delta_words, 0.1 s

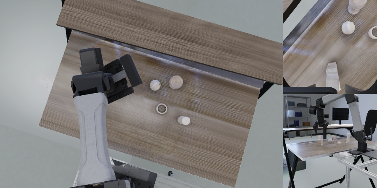R -108 738 97, 30 93 21, 41 7 -91, 63. Camera 848, 0 100 9, 100 0 0

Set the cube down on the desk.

R right 3 down 25 tipnear 4 close 7
